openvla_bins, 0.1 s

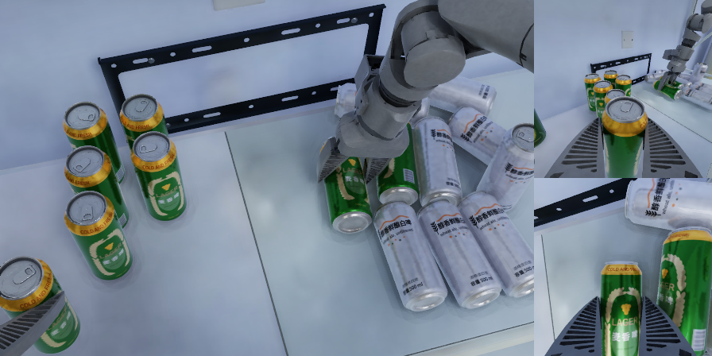R 128 -5 968, -18 46 87, 98 3 18, 69. L -282 133 688, 40 -44 80, 90 34 -27, 70. Camera 826, 0 -58 -82

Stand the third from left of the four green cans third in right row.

128 132 125 125 128 127 126 128 128 128 128 128 128 63
